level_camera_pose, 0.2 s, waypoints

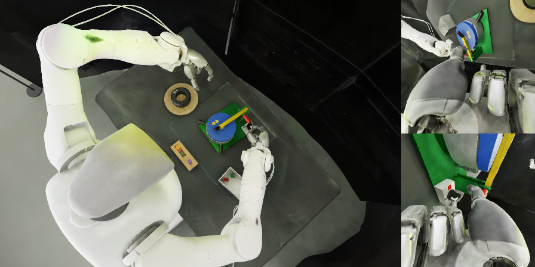R 214 1052 286, -51 54 67, -81 -56 -16, 46, tips -54 -68 201, -50 -124 200, -27 -77 97, -7 -79 92, 11 -87 82. L -13 872 437, 13 87 -47, 62 30 73, 60, tips -55 59 198, -56 132 198, -27 78 99, -5 80 94, 13 85 84. Camera 1119, -2 97 24, 100 2 0
R553763322449554567419444484046t500500500i500500500m500500500r500500500l500500500 L497718359513587453562530573060t500500500i500500500m500500500r500500500l500500500

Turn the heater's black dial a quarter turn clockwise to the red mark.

R553763321452554569419443488049 L497718359513587453562530573059
